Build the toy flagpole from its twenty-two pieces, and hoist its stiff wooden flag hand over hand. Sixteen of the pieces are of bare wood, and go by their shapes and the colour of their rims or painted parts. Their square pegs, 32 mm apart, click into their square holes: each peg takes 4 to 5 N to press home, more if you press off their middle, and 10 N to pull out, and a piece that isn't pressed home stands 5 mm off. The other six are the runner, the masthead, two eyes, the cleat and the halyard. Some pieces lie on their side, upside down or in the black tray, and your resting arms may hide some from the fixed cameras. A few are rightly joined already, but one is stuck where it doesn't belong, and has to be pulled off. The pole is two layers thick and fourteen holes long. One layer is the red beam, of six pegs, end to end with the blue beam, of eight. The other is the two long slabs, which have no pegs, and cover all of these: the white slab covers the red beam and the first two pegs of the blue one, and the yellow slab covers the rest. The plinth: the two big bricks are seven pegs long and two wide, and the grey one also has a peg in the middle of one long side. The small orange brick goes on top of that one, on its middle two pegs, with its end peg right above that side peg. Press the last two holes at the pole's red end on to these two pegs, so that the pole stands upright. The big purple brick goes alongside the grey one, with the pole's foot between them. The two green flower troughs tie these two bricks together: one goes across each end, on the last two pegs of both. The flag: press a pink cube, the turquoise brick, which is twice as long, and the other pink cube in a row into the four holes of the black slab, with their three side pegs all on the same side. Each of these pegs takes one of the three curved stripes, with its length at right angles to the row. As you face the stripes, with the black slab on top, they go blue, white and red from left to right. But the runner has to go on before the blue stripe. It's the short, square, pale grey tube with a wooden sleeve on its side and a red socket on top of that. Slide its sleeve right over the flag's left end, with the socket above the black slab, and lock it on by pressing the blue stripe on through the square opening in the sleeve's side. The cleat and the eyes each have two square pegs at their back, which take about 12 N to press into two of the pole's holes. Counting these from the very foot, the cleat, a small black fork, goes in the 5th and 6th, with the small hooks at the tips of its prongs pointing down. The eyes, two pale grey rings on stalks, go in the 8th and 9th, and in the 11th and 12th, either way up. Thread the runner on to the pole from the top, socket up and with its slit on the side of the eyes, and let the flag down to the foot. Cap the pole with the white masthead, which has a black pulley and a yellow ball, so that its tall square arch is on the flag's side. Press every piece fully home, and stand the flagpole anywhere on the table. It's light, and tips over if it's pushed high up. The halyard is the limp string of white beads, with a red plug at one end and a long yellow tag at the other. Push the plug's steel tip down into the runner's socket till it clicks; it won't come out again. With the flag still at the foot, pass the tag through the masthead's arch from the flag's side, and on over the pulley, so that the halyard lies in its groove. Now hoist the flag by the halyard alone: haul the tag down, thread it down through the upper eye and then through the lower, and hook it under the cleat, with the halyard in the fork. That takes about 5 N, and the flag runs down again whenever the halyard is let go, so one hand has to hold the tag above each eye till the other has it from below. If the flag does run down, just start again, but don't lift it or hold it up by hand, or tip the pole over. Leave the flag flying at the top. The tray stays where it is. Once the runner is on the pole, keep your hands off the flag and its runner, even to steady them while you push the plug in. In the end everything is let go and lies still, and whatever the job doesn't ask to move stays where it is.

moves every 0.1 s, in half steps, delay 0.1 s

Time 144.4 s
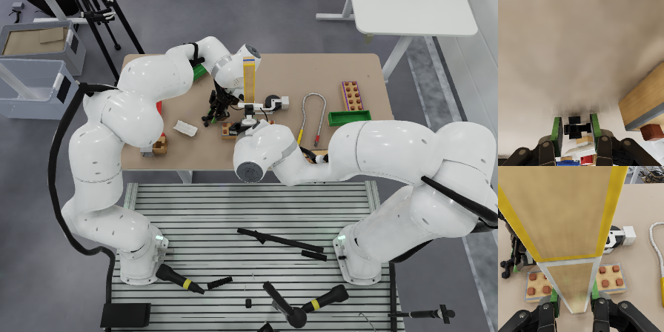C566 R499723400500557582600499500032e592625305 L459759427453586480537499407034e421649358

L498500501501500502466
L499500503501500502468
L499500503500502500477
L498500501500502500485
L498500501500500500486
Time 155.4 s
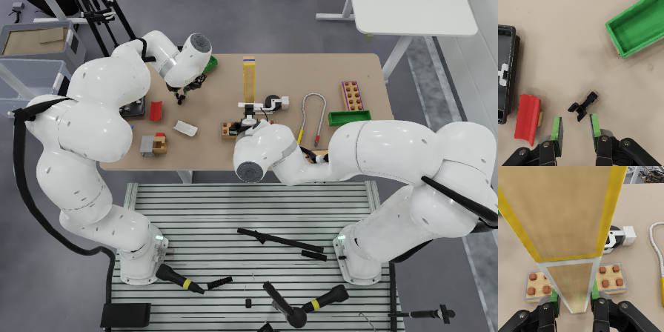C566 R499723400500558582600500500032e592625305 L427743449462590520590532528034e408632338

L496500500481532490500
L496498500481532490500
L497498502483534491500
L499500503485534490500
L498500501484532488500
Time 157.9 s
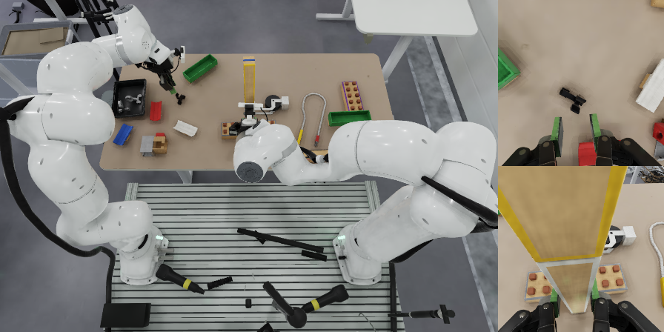C566 R499723400500558582600500500032e592625305 L422741451526596489511485402034e395635345

L498500504503534482500
L498500504505532481500
L498498504504532479500
L498498504504532479500
L499498505506532478500
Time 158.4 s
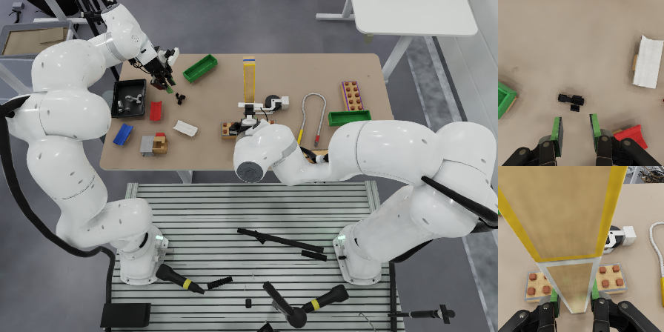C566 R499723400500558582600500500032e592625305 L420740452538591482478490403034e391637349

L499498503507532480500
L498498504507532480500
L498500504504518486500
hold
hold
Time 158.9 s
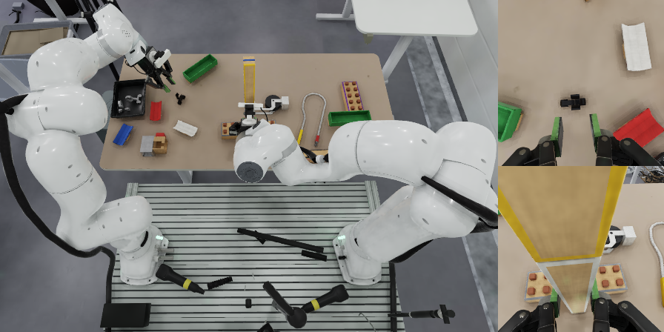C566 R499723400500558582600500500032e592625305 L419740452546586477455500410034e387641353

L506498499
hold
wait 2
L511520496
L518534492
L519536493
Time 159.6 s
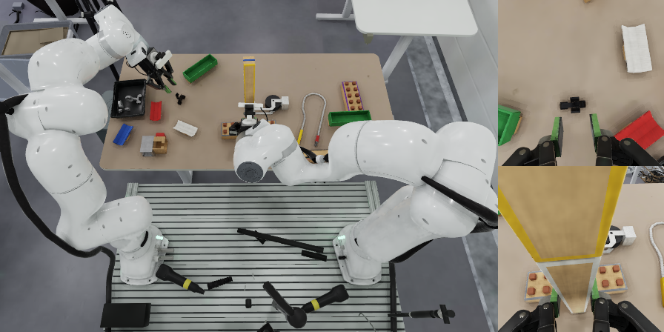C566 R499723400500558582600500500032e592625305 L421742451546586477455500411034e387641353

L514526496
L510520497
L512520497
L511518498
L505510501
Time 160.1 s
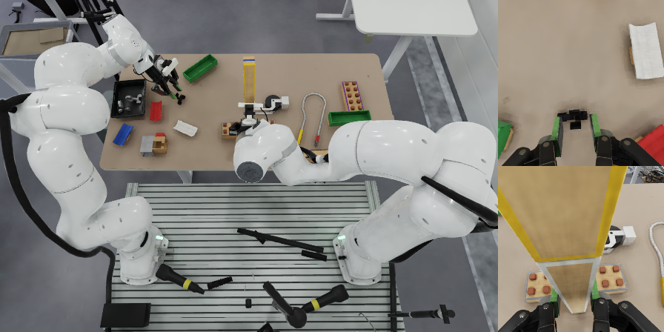C566 R499723400500558582600500500032e592625305 L424748450546586477455500411034e388641354

L503510501
L506512499
L508516498
L509514499
L504508502500498500466
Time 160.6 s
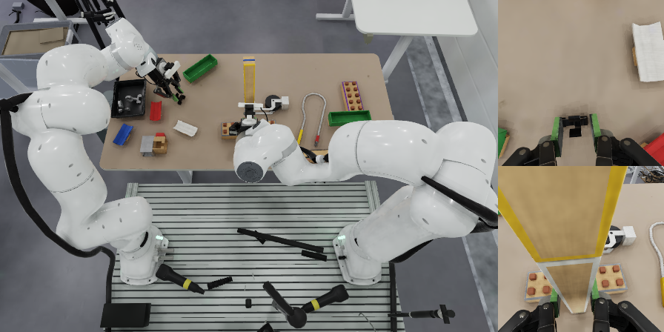C566 R499723400500558582600500500032e592625305 L426751449546586477455500410034e388641354

L501504502500498500466
L501502502500500500468
L500500500500500500477
L501500502500500500486
L501500502500500500486
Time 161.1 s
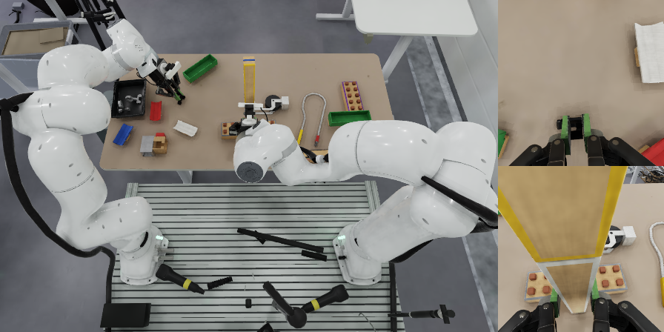C566 R499723400500558582600500500032e592625305 L426751449546586477456500410014e389641355

L501500502500500500486
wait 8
L510462494493498500490
L523424489486494499490
L544428479474490499490
L555464471467488499490
L563494473463488496490
L560486479464486498490
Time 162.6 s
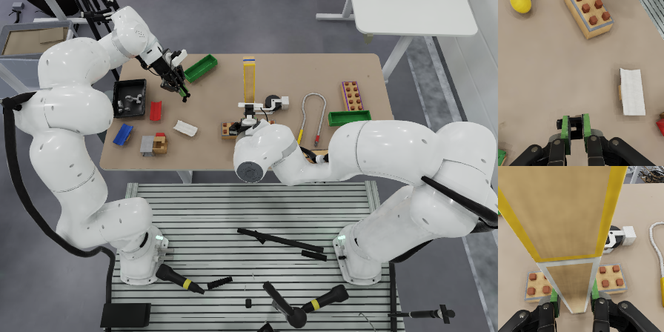C566 R499723400500558582600500500032e592625305 L438740443550577462465478409014e391643356

L557472474465488500490
L558474473466488501490
L561482474464488502490
L559482475464490502490
L559478475463490503490
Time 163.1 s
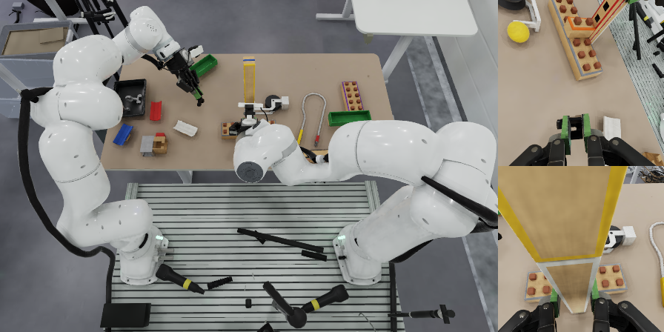C566 R499723400500558582600500500032e592625305 L452735437554564446475451417014e393649363

L559476475463490503490
L559478475463492503490
L558478476464494505490
L559478475464494505490
L560476476464494505490
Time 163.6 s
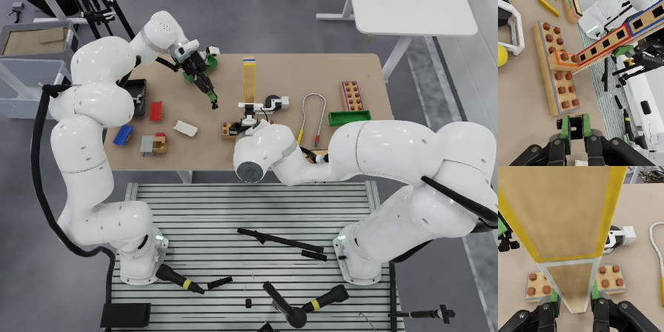C566 R499723400500558582600500500032e592625305 L468730430556545431484424437014e396658370

L554480478466496506490
L544482484472498504490
L536484486479498503490
L518490492488498503490
L515492494489498502490
